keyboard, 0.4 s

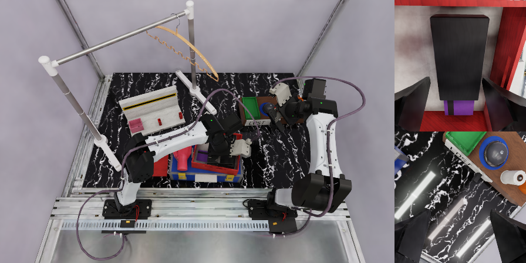R 340 722 483, -27 79 55, 73 -21 66, 84. L 86 825 361, 33 94 -7, -19 0 -98, 72. Camera 947, 0 86 50, 100 0 0

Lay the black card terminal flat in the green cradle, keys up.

L> a2 f8 s2 j1 x1
